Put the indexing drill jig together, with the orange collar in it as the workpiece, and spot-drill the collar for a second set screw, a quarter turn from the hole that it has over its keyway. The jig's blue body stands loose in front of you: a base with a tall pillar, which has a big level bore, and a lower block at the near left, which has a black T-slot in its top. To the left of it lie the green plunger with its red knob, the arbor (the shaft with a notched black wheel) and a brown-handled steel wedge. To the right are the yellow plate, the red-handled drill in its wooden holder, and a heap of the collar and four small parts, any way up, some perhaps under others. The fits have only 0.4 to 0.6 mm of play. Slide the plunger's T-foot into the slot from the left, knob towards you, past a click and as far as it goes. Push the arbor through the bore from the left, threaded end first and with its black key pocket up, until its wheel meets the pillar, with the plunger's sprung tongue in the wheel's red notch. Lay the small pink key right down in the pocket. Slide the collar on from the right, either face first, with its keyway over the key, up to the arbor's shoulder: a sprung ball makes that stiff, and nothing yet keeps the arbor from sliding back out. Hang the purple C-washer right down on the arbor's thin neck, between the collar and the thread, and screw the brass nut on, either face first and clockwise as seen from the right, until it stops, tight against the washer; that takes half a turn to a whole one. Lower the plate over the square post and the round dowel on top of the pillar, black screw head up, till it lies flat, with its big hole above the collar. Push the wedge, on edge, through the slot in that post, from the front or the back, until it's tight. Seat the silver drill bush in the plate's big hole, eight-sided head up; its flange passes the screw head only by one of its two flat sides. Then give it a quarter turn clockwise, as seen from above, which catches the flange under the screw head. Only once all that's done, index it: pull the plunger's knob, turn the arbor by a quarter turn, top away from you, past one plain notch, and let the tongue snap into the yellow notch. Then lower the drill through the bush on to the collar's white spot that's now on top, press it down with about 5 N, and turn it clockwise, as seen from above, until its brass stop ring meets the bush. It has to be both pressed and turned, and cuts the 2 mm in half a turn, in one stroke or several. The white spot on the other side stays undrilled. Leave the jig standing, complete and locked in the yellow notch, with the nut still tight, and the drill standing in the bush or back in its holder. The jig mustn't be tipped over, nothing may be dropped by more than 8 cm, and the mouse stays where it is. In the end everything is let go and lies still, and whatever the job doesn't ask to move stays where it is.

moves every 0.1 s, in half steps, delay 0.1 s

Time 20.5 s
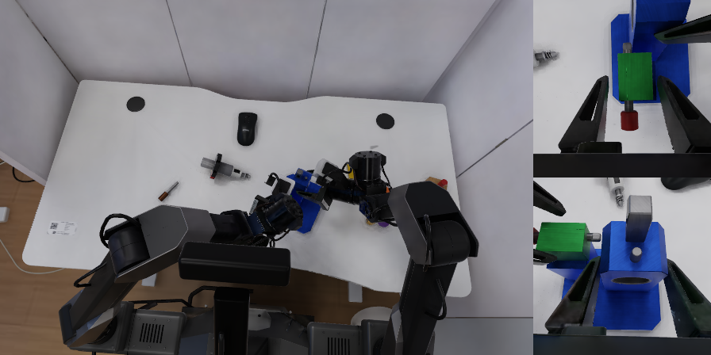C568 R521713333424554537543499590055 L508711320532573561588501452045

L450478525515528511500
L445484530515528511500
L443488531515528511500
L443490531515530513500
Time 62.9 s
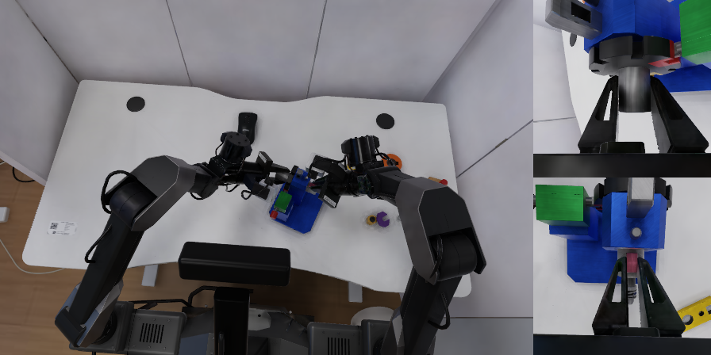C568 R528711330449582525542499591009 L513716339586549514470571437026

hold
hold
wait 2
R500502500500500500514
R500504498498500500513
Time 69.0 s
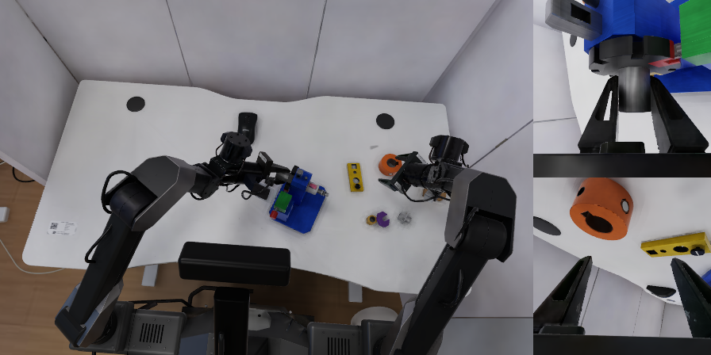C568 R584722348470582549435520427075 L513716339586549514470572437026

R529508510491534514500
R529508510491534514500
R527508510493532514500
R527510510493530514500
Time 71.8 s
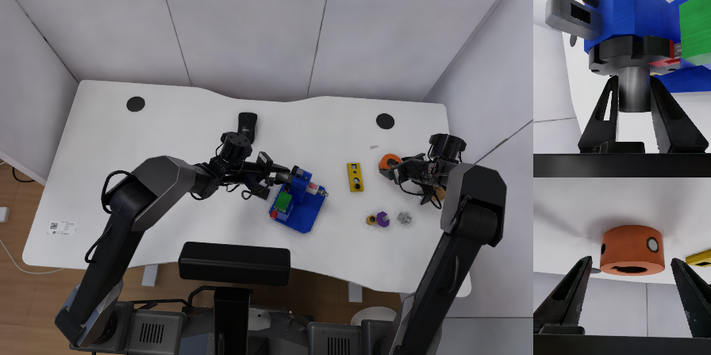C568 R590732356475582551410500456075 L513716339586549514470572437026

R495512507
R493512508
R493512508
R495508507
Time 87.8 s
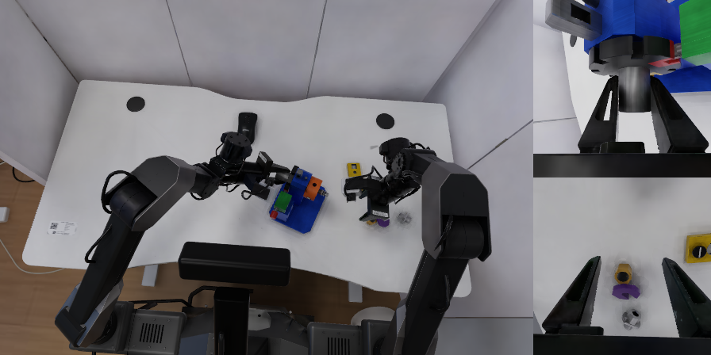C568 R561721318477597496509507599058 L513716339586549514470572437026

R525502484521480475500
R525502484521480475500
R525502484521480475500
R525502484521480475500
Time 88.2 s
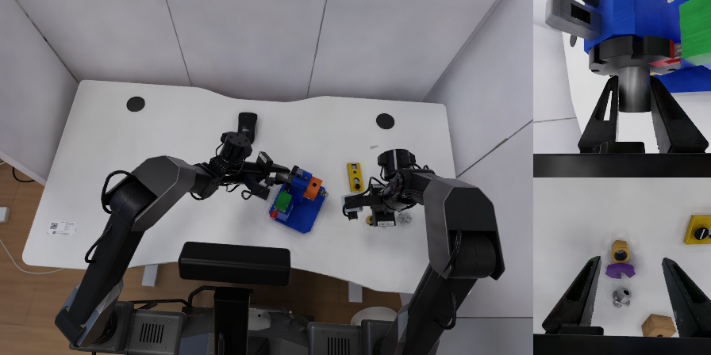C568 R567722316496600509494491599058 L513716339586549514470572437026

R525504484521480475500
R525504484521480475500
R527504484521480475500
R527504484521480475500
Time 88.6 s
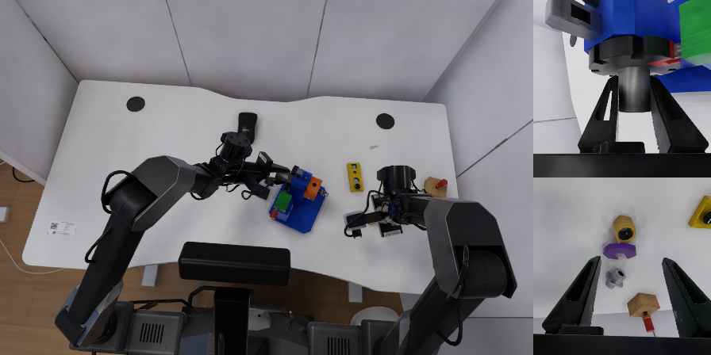C568 R573723314512596524477479595058 L513716339586549514470572437026

R523504485518482478500
R514502489511490485500
R509508494507496492500
R506512499503496495500
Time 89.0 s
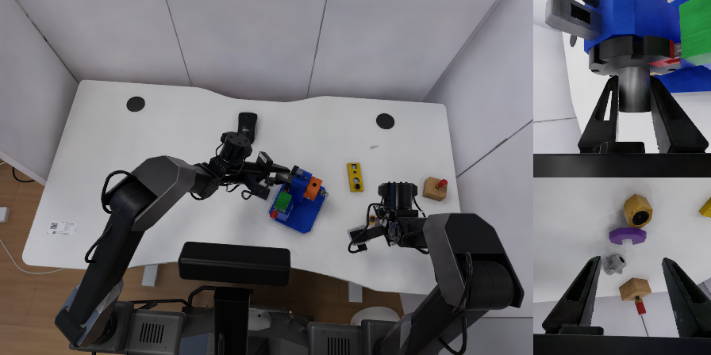C568 R577724312521591536464473590058 L513716339586549514470572437026

R508514498501498496500
R508512498
R504512501
R505514503502500500500
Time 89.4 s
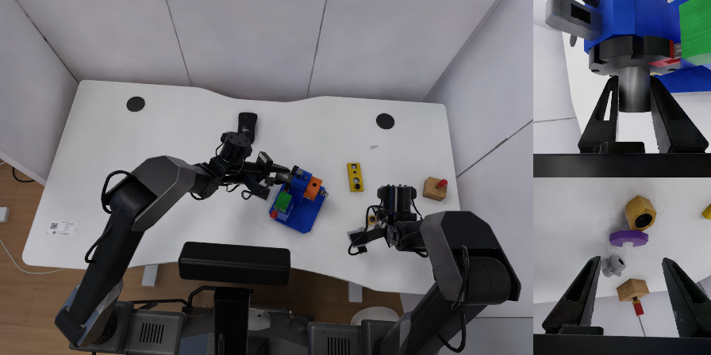C568 R578726312522590537462473588058 L513716339586549514470572437026

R505514503
R504508499
hold
hold
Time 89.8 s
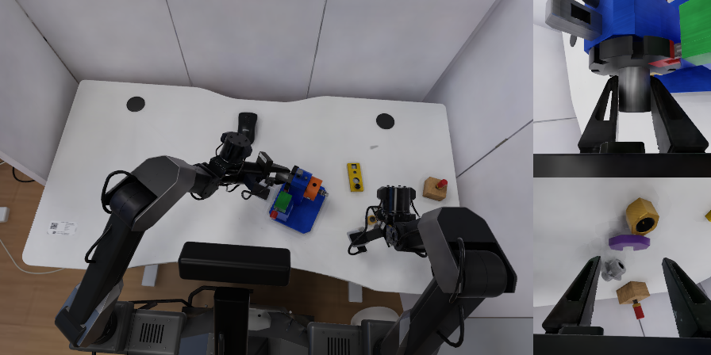C568 R578728313523590538462472588058 L513716339586549514470572437026

hold
R503506503
R504514507498500500500
R506518507
R504516507
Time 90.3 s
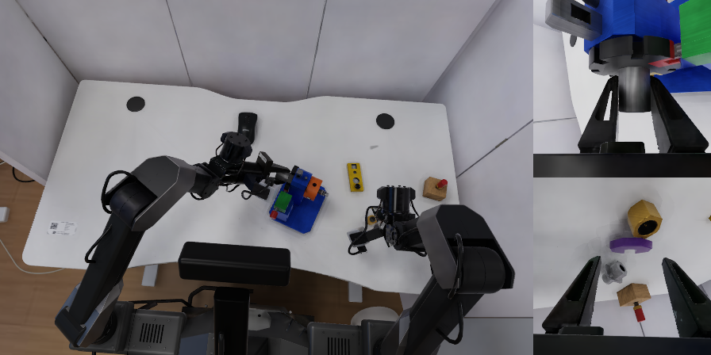C568 R579729313523590537461474588058 L513716339586549514470572437026

R504514509500500500500
R504512507
R504512507498498500500
R504512507
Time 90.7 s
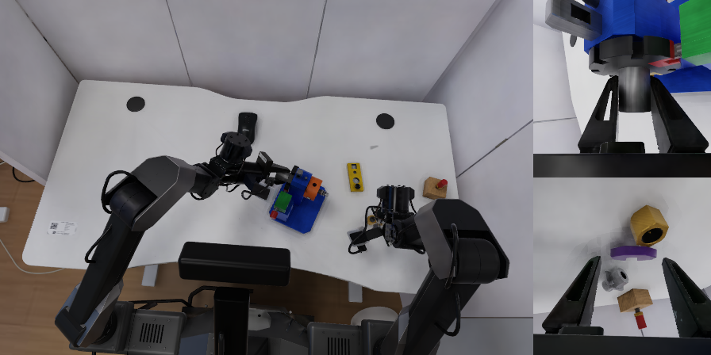C568 R580732314523591536461475588058 L513716339586549514470572437026

R504510507
R501504506500500502473
R499500504500500502473
R501500504500500500485
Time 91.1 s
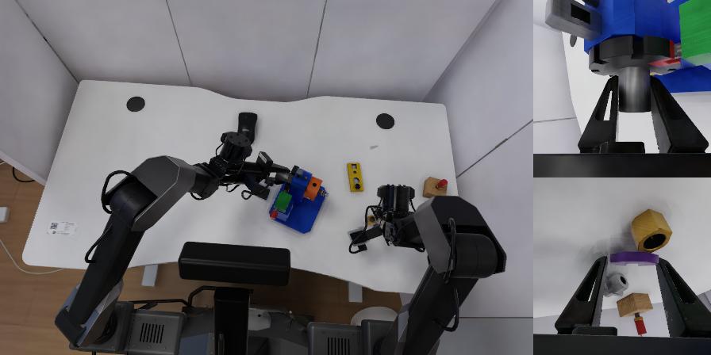C568 R580734315522591536461475588043 L513716339586549514470572437026

R500500502500500500490
R500500502500500500490
R500498502500502500491
hold
hold
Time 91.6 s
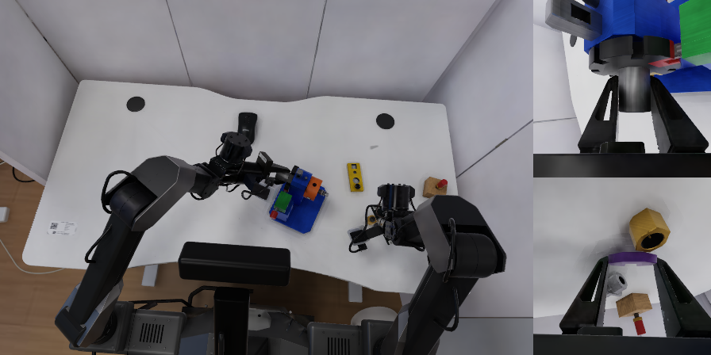C568 R580734315522591535461475588041 L513716339586549514470572437026

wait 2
R498488498
R498474498
R487458505500504508490
R477448509500508516490
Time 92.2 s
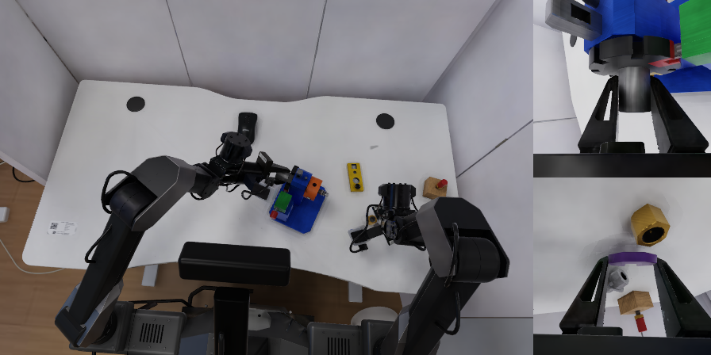C568 R580731314521592533462476590041 L513716339586549514470572437026

R464450514499512525490
R455454518499516531490
R452458517497516533490
R452460517497516533490
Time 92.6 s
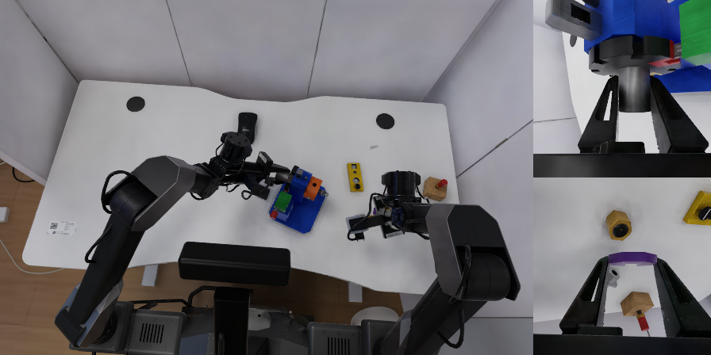C568 R573723316507595530478473594041 L513716339586549514470572437026

R454462516495516532490
R452464517495514532490
R452468517497514531490
R454472514495516534490
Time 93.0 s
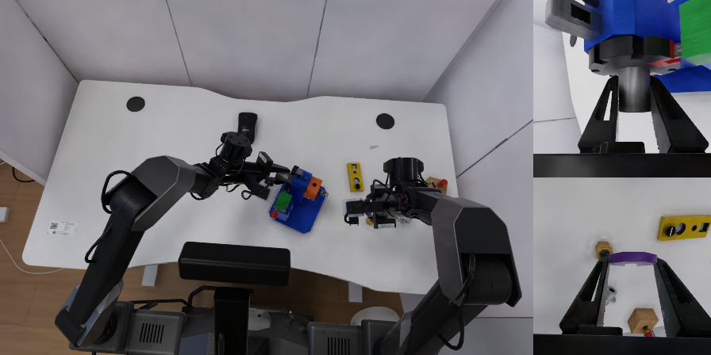C568 R564716318487596526497473596041 L513716339586549514470572437026

R454474512493516534490
R454476514495516532490
R454478516495516532490
R452478515495516532490
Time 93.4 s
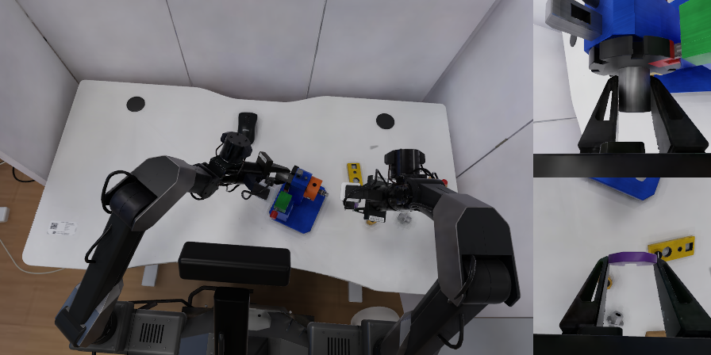C568 R554710321467591526515478596041 L513716339586549514470572437026

R454480512495516532490
R453482510495514534490
R453486510495516534490
R457490509494514530490
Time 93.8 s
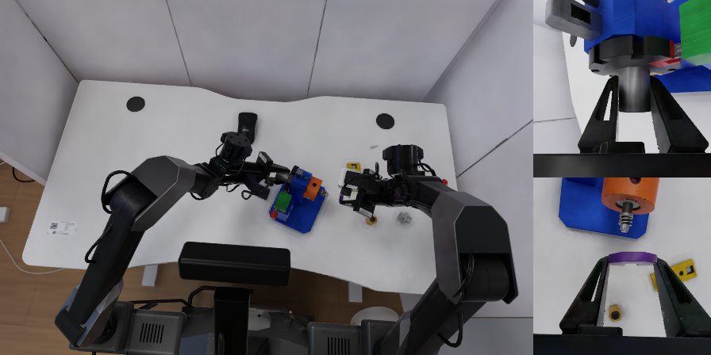C568 R545706324449582528532488594041 L513716339586549514470572437026

R470496503496506517490
R476500503497506515490
R472500504498508517490
R474502502497506515490
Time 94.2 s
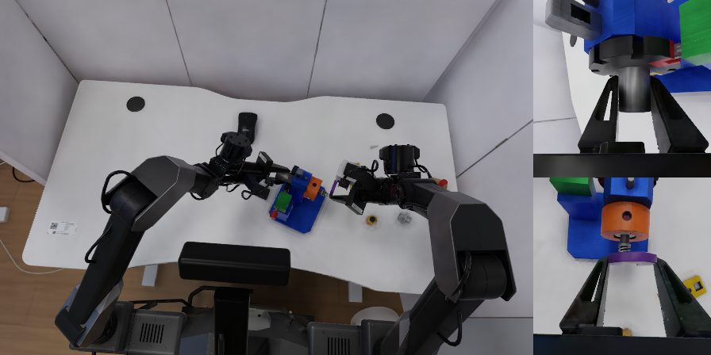C568 R540704326440574531541495591041 L513716339586549514470572437026

R483502498497502507490
R487506499
R488510501498500502490
R486514501
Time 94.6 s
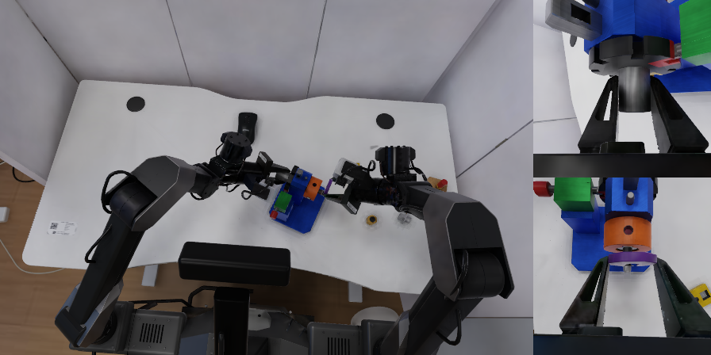C568 R537704327437571532543498590041 L513716339586549514470572437026

R490516500
R490516500
R492512500
R495508497
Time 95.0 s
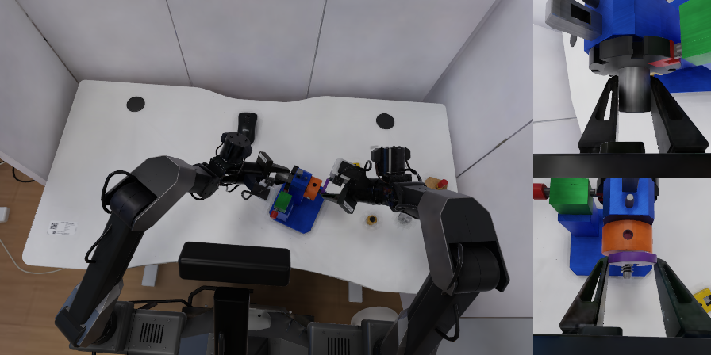C568 R535707328436570532544499590041 L513716339586549514470572437026

R497504497
R497502497
R497502497
hold
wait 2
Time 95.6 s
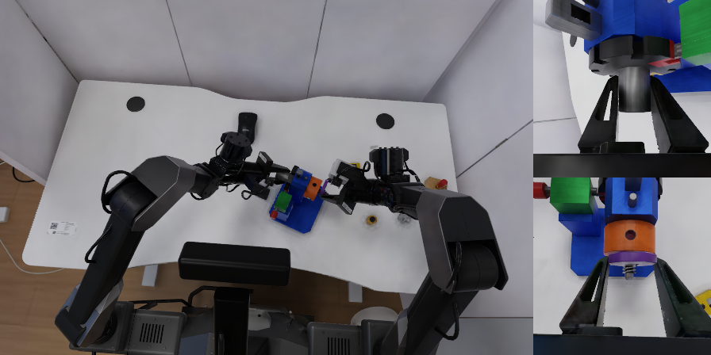C568 R535707327436571531543499590041 L513716339586549514470572437026

hold
R496502501502500502490
R492504500503500503490
R491508498
R493512497501500504490
R496512499
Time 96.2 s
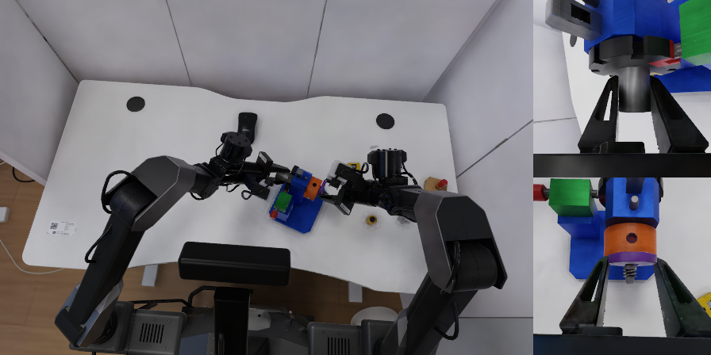C568 R534708328436569533544498590041 L513716339586549514470572437026

R498514498
R498510500
R498510500
R500506500
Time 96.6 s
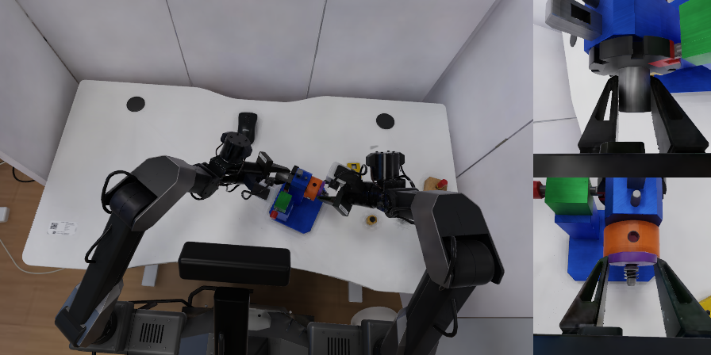C568 R533710328435569533544498590041 L513716339586549514470572437026

R498504498
hold
hold
hold
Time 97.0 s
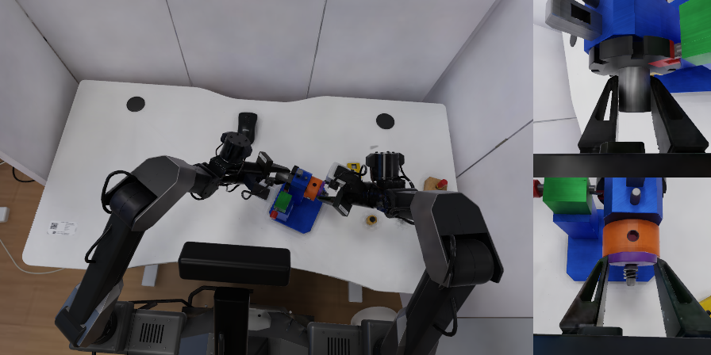C568 R533711328435569533544498590041 L513716339586549514470572437026

R498506498
R498510500
R500518500
R500518500
R500516500
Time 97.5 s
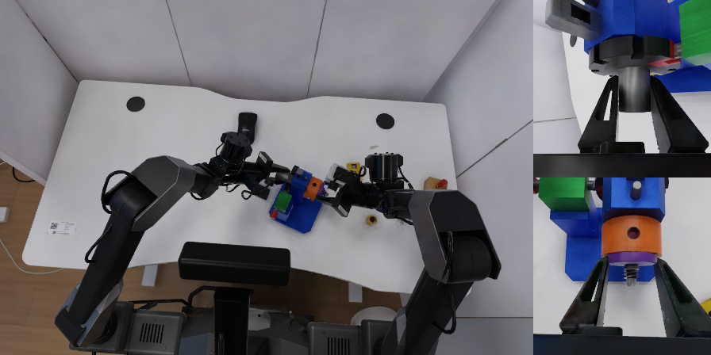C568 R533713328435569533544498590041 L513716339586549514470572437026

R500514500502498500490
R500514500
R500510500
R500506500
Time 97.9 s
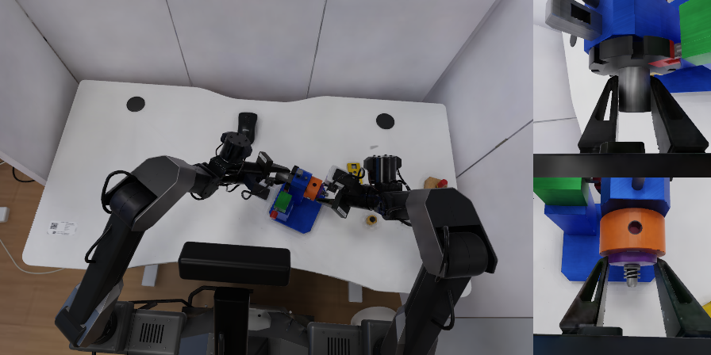C568 R533715328435569533544498590041 L513716339586549514470572437026

R500502500
R500498500
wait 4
R500500500500500500515
R498498500502500500515
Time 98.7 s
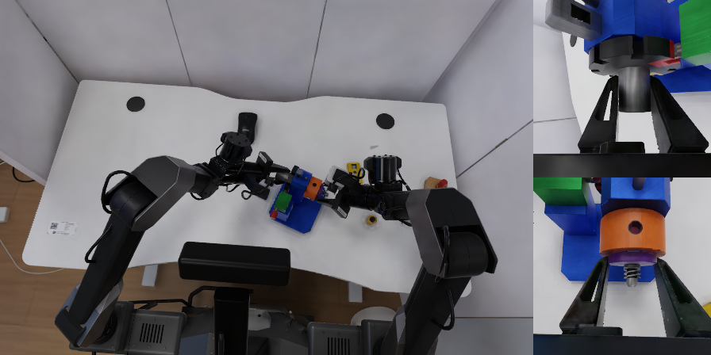C568 R533715328435569533543498590043 L513716339586549514470572437026

R498498502502500500511
hold
hold
hold
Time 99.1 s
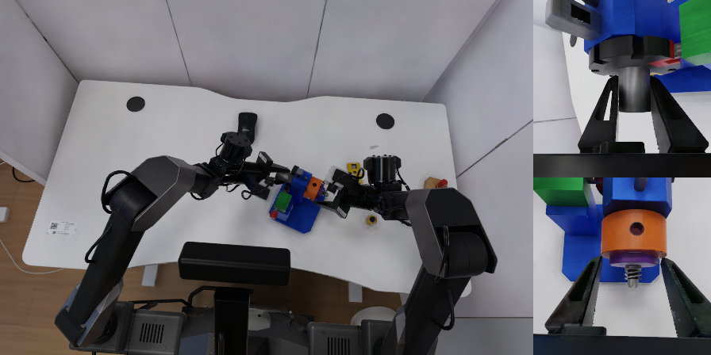C568 R533715328435568533543498590055 L513716339586549514470572437026

R513488495
R526476488500500498500
R536480486501496487500
R541488489502492479500
R535500490500486471500
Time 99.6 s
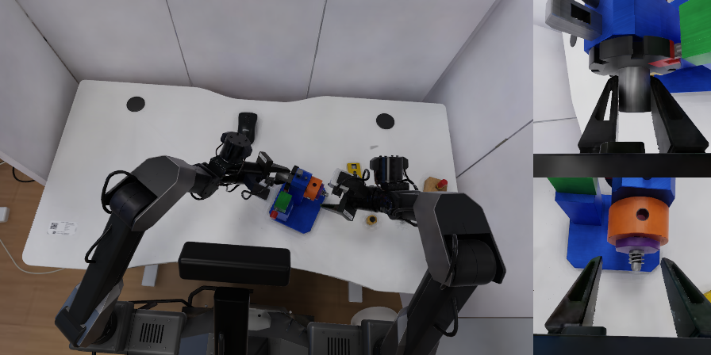C568 R537713324438572530539495592055 L513716339586549514470572437026

R529506492501484467500
R525510492501482465500
R524510489499482466500
R522512489499482466500
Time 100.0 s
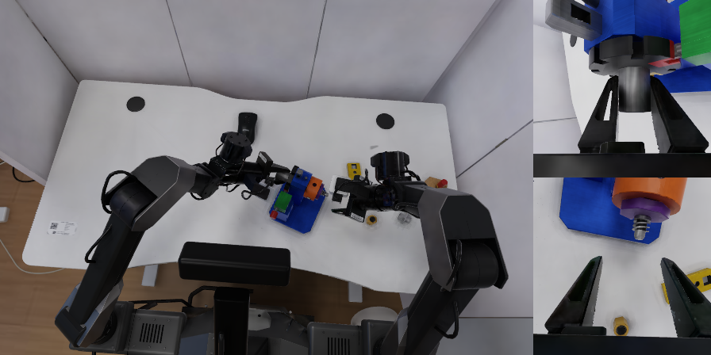C568 R544715322454586524526487596055 L513716339586549514470572437026

R522514489499482467500
R522512489499480467500
R524514489499480466500
R524514489499482466484
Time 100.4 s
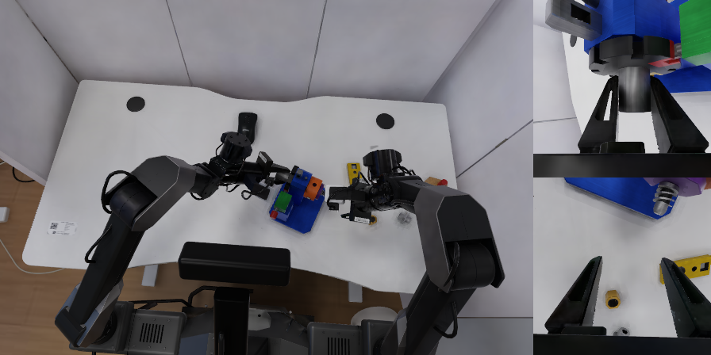C568 R549717320474595519509483598055 L513716339586549514470572437026

R524514489499482467484
R524514487499480467491
R523514485499480466500
R523514485499482466500
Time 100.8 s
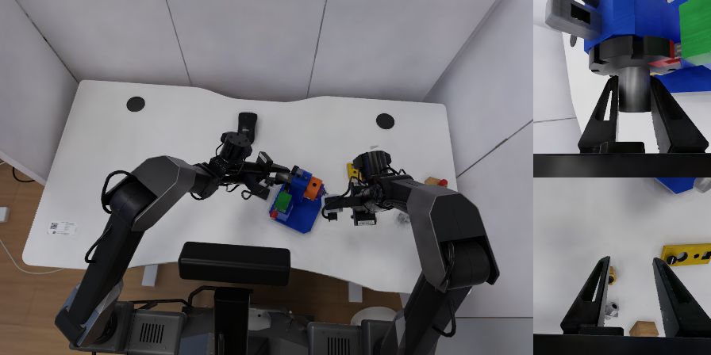C568 R555720318496598517492483598040 L513716339586549514470572437026

R523516485499482466500
R523516485499482466500
R521516485499480466500
R521516485497480466500
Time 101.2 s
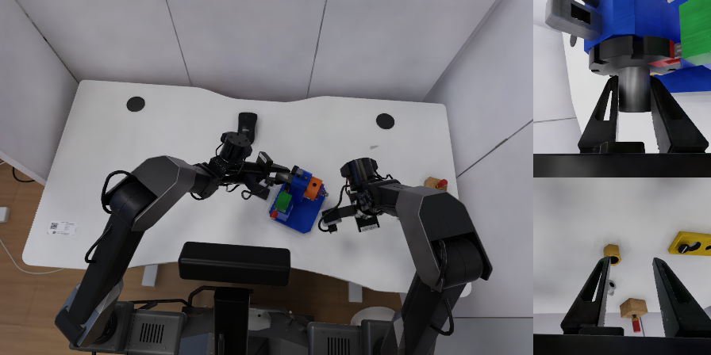C568 R560722316519597518476487596040 L513716339586549514470572437026

R523516485497482466500
R523516485499482467500
R521516485497482470500
R514512489498490482500
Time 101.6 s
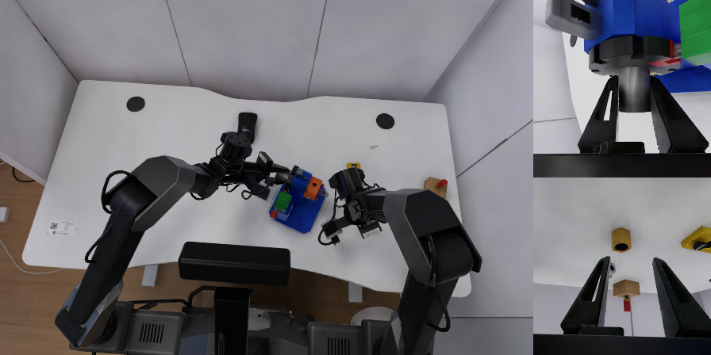C568 R565725313539590521461495592040 L513716339586549514470572437026

R509512496498496492500
R512512499499496494500
R514514499498498492500
R512512497499500494500
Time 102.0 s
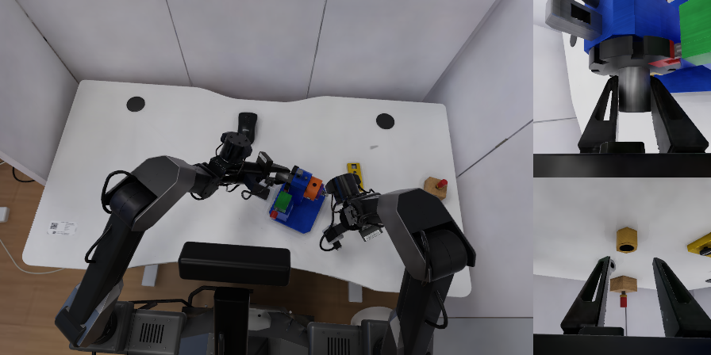C568 R567727313544587522457499590040 L513716339586549514470572437026

R510514498
R510514500
R510514500
R508510498
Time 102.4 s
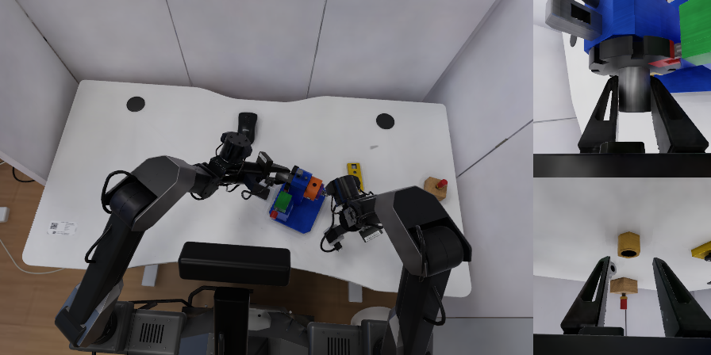C568 R568729313545586523456499590040 L513716339586549514470572437026

R506504499
R506502499
R506502499
R504502499
R504502499
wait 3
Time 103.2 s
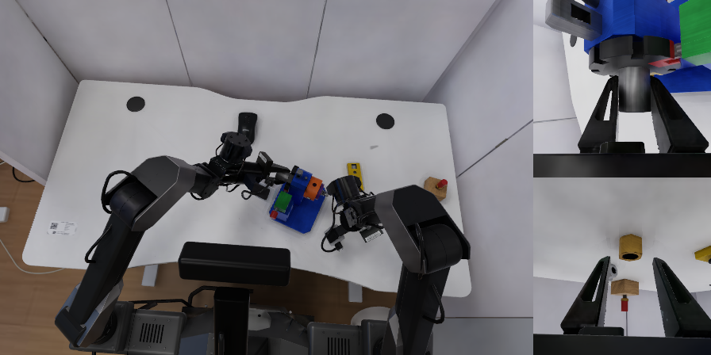C568 R569730313546586522457500590040 L513716339586549514470572437026

hold
R504506501
R509512502
R511518502498502502500
R511516502
R509514502
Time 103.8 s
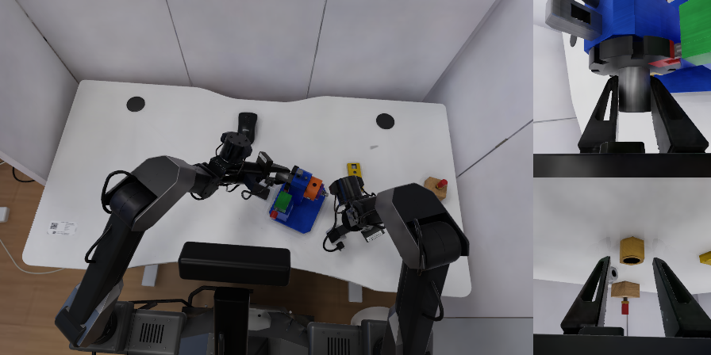C568 R571732314546586522457500590040 L513716339586549514470572437026

R504512501
R504512501
R506514501
R506512501
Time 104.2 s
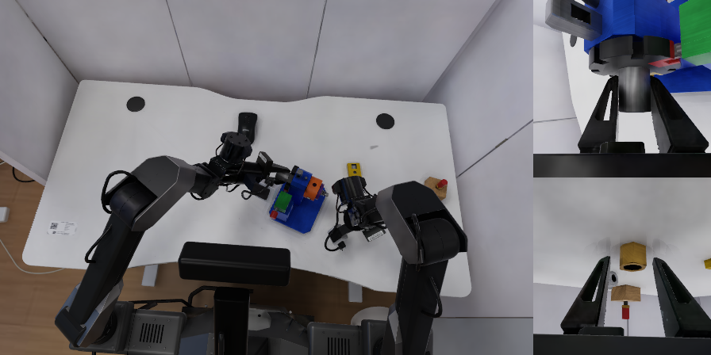C568 R572734314546586522457500590040 L513716339586549514470572437026

R502508500500502502473
R498502500500500502473
R498500500500500502485
R498500500500500500490
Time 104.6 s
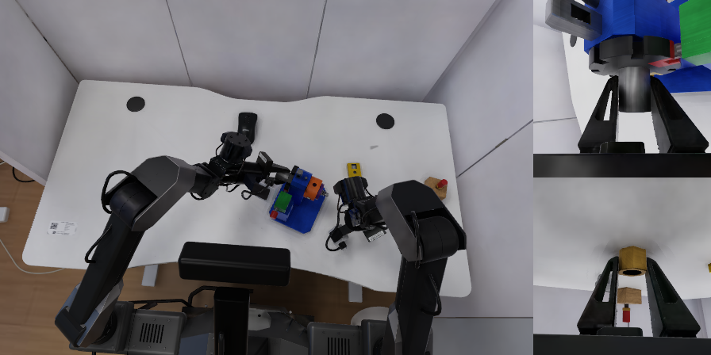C568 R573735314546586521457500590024 L513716339586549514470572437026

R498500500500500500490
R498500500500500502490
R498488500
R497474503
R495464503504506507490
R490462510508508517490
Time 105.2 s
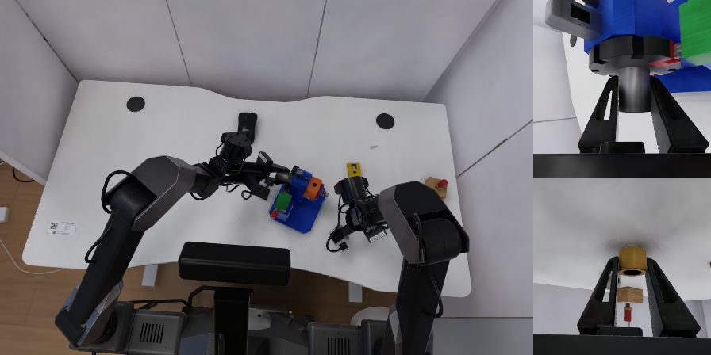C568 R572734313544587520458501591024 L513716339586549514470572437026

R486470511508510525490
R486478511509514531490
R484482512509516533490
R484482512510516535490
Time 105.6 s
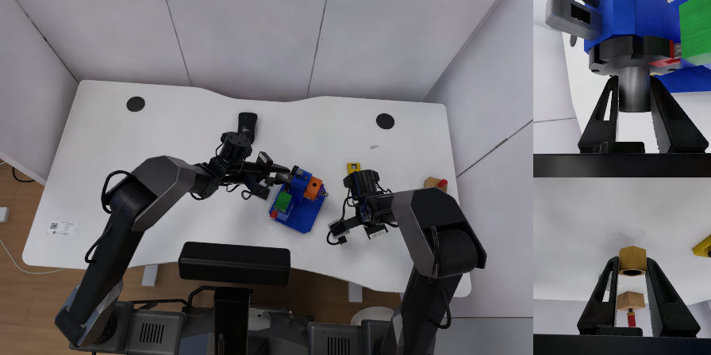C568 R569729314528594521466489593024 L513716339586549514470572437026

R484484510508514535490
R485484507507514533490
R486484509509516533490
R486486509509516533490
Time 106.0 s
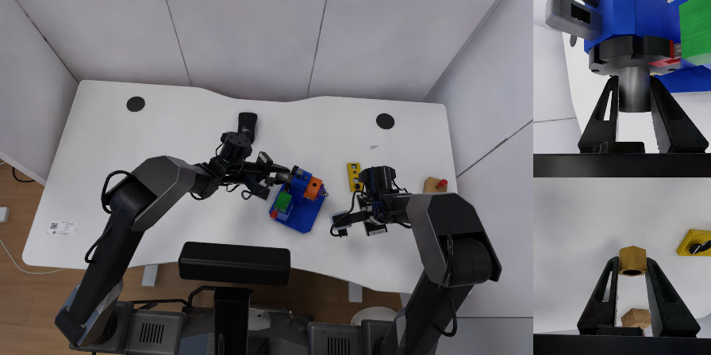C568 R564727316505597524480478595024 L513716339586549514470572437026

R487486507507516533490
R485486505507514533490
R485486507507514533490
R485486507507516533490
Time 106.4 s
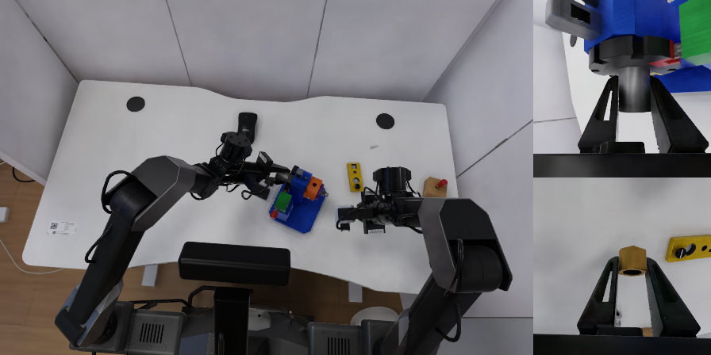C568 R560725317483594529496470595024 L513716339586549514470572437026

R487486507507516533490
R485486505507514533490
R485488505505514532490
R484492503505514532490
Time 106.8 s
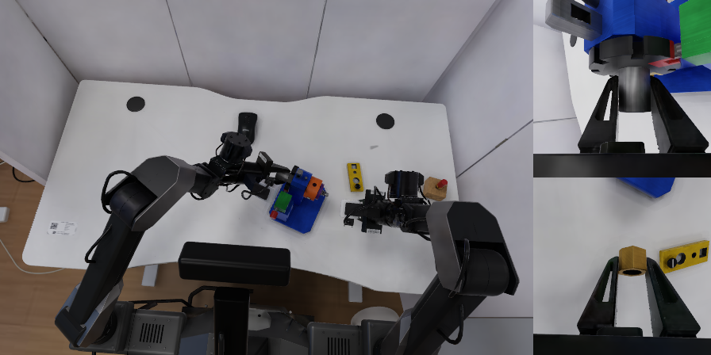C568 R556722319464586535514468594024 L513716339586549514470572437026

R485492505505514534490
R484490503505514534490
R486492503505516534490
R484490503505514534490
